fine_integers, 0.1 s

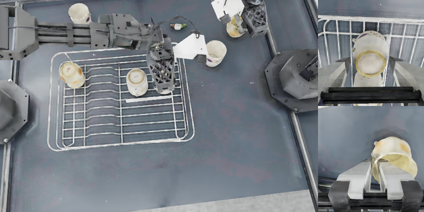R 188 -317 53, 0 0 -100, 98 19 0, 6. L 44 -45 81, 1 -11 -99, -100 -3 -1, 61. Camera -298 -9 794, 33 -2 -94, -11 -99 -2
18823,-31674,5305,-19932,-24277,53,585,4355,-4512,8078,22052,-21366,1241,6095

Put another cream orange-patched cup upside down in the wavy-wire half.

18819,-31578,6365,-19948,-24251,45,0,4250,-4511,9053,22034,-21313,1234,6220
